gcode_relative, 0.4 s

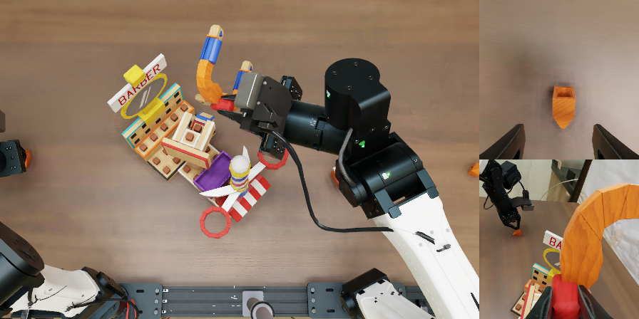R 271 8 372, 36 89 -29, 93 -30 23, 19. L 296 478 65, 41 10 -91, 19 -98 -2, 47. Camera 32 -2 896, 29 -1 -96, 0 -100 1

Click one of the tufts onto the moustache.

T1 G91 G1 X0.0 Y0.0 Z0.0 A0.0 B0.0 C0.0 S0.0
T2 G91 G1 X0.4 Y0.1 Z0.0 A-0.1 B0.0 C0.0 S47.6
